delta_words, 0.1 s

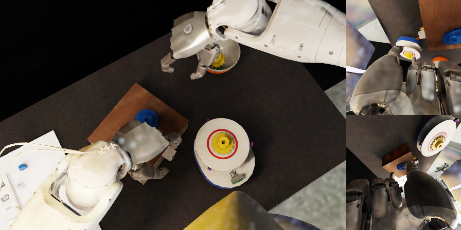R 25 759 348, -6 98 -16, 94 0 -34, 43, tips -47 -67 197, -43 -120 200, -22 -78 99, -2 -81 93, 16 -87 81. L -15 767 139, 29 95 -8, 33 -2 94, 44, tips -47 70 192, -46 128 199, -20 79 100, 0 81 94, 18 85 83. Camera 955, 0 95 30, 100 0 0

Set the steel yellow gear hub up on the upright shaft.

R right 0 tipaway 0 open 3t500500500i500500500m500500500l500500500 L right 64 down 12 away 28 tipnear 1 tipright 2 open 1t500500500
